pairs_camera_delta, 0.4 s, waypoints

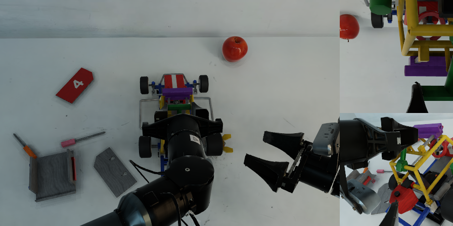R 176 69 534, -81 -32 50, 59 -37 72, 91. L 20 -7 570, -4 -48 88, -100 4 -2, 48. Camera 684, 0 -53 -85

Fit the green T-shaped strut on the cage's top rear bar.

R: position x=+0 y=+0 z=+0 rotation rx=-0.1 ry=+0.1 rz=+0.0 grip=+1 | L: position x=+0 y=-1 z=+8 rotation rx=-2.7 ry=-0.5 rz=+0.0 grip=-2
